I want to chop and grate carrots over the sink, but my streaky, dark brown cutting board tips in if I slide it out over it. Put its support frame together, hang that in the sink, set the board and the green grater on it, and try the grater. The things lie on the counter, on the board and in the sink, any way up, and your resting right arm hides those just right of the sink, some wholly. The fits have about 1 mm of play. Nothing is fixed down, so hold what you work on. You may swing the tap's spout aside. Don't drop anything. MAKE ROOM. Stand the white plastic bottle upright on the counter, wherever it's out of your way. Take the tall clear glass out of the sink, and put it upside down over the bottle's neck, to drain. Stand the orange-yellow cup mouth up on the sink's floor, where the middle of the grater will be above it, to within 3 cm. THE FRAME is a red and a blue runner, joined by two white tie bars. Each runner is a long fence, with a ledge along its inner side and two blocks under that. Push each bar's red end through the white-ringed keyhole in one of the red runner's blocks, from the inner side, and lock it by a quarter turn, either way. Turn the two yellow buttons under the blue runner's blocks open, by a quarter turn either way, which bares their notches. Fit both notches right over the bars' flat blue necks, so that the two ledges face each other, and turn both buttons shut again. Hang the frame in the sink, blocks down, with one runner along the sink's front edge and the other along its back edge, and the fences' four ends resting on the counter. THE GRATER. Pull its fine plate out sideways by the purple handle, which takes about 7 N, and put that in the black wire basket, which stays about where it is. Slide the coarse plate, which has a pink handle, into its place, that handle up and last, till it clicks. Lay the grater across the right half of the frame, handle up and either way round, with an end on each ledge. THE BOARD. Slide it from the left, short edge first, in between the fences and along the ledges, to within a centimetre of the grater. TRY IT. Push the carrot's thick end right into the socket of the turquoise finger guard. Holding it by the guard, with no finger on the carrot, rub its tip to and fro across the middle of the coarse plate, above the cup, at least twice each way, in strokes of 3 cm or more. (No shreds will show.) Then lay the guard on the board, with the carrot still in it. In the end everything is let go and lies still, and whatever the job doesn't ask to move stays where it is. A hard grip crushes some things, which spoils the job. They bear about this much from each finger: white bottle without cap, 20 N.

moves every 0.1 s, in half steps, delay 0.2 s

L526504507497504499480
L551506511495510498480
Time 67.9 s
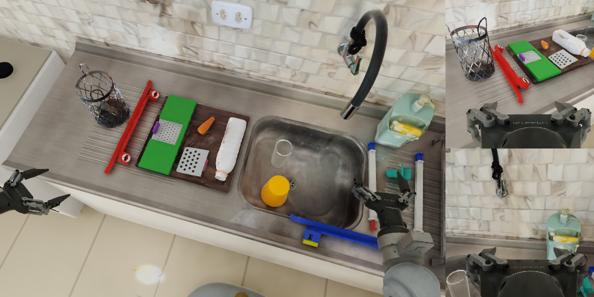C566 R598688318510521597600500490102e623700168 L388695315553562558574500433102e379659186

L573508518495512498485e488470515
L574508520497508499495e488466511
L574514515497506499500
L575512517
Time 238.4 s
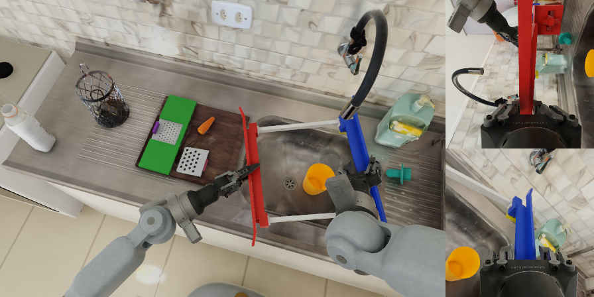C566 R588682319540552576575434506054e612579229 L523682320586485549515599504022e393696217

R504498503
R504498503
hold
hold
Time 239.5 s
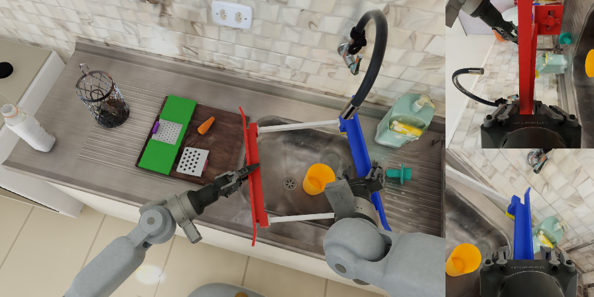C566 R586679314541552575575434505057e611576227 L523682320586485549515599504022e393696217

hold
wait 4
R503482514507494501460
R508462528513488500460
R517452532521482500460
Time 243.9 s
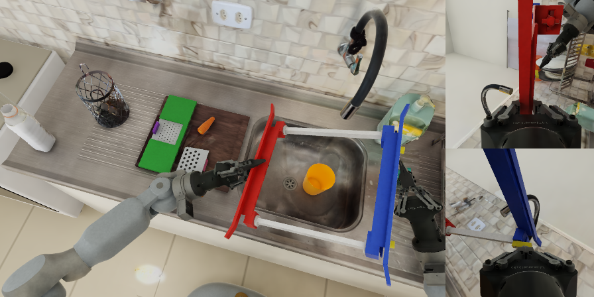C566 R598658312463462585574432502000e650624183 L525669317589456516546587482022e392688243

hold
R500498509
R499496516501498502500
R492488523
R488484524
R496486527e499502512
R508492528e500508509
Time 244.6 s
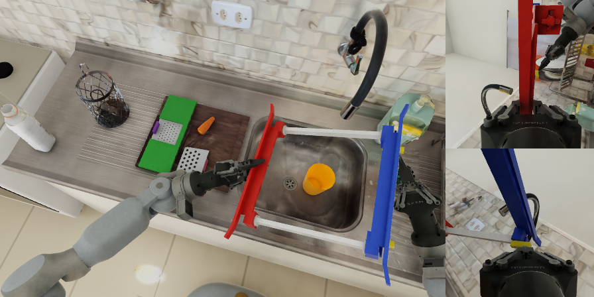C566 R597657315463462585574433502000e650623187 L525669317589457516546587482022e392687243

R514498527
R508500523
R501502520
R500504521
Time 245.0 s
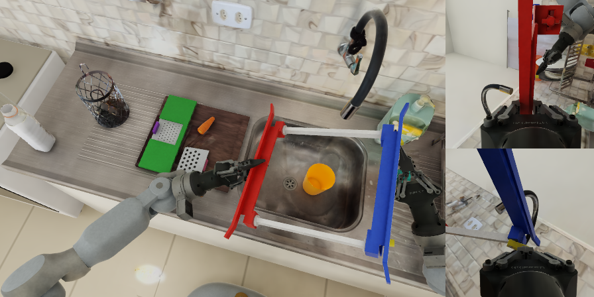C566 R598656320463462585574433502000e650623190 L525669317589456516546587482022e392687243

R495506521e501512515
R492506520e502516512
R491508516
R488510515
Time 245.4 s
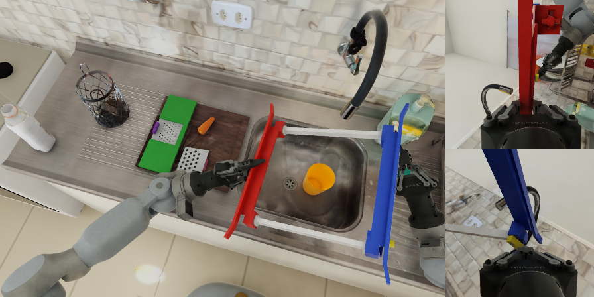C566 R598657324463462584574433502000e650623195 L525669317589456516546587482022e392687243

R489506510
R496502505
R505504493
R510508488
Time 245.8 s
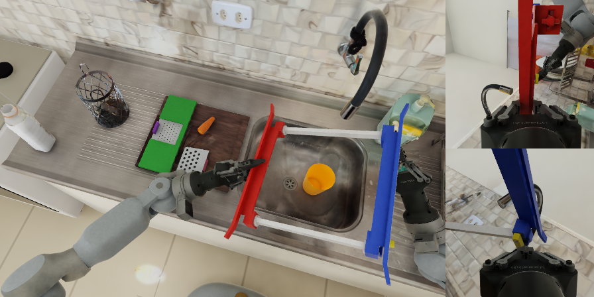C566 R596658327463462584574433502000e650624198 L525669317589456516546587482022e392687243

R513512486e507518474
R510510488e505520475
R511508490
R509506491
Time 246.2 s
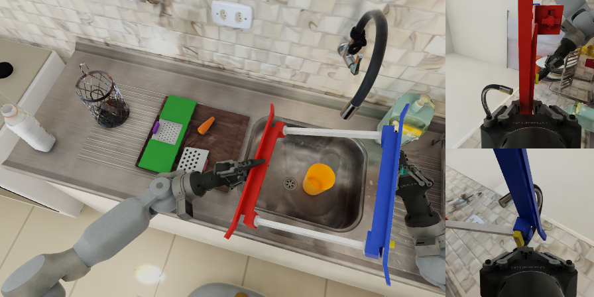C566 R597659325462462584574432502000e650626196 L525669317589456516546587482022e392687243

R508506489
R507506492
R503506496
Re502508490
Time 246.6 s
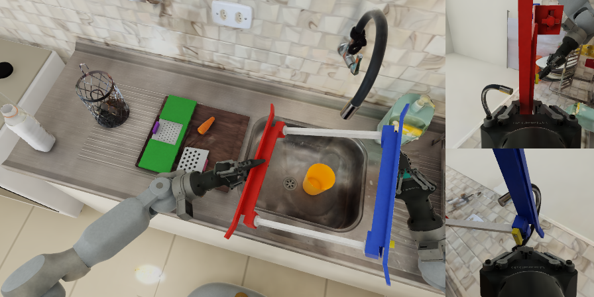C566 R599661323463461584574433502000e651628192 L525669317589456516546587482022e392687243

Re502508490
hold
hold
hold
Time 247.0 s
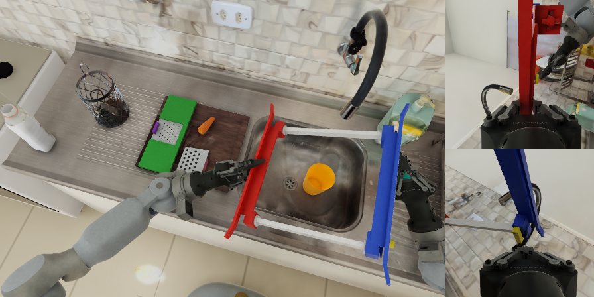C566 R600661323463461585574433502000e651629191 L525669317589456516546587482022e392687243

hold
R496498471504502495500
R494496442509502491500
R493498427511502492500
R489498427513502491500
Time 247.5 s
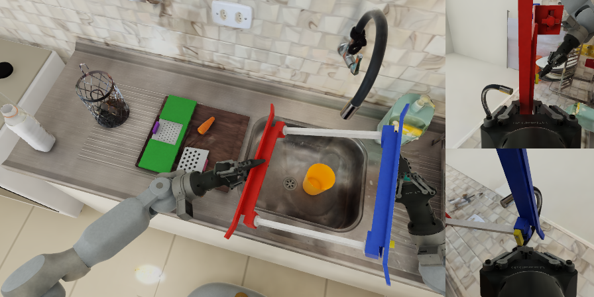C566 R599661321462461584572431501000e651630190 L525669317589456516546587482022e392687243

R487502428513502491500
R493504452507502496500
R488502452509500495500e495520455
R478498437512496489500
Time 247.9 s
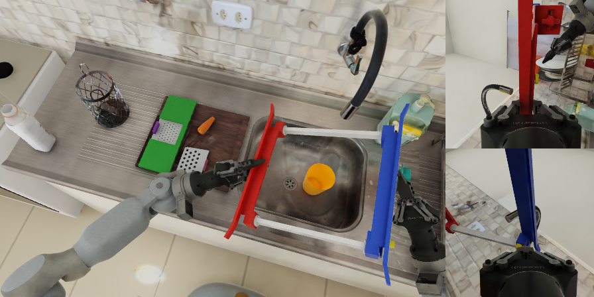C566 R597660306459456580566426493000e651634177 L525669317589456516546587482022e392687243

R481500431512498489500
R489496454511500494500
R485496454508498494500
R475498441508494489500
